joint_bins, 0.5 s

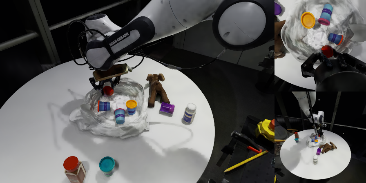R joints 2 59 4 -66 -7 127 33, 763 55 68, 1 -2 -100, 43 90 -2, 46. Camera 254 444 608, 49 -58 -65, -77 -64 0

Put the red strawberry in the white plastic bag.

129 145 128 141 127 132 127 17
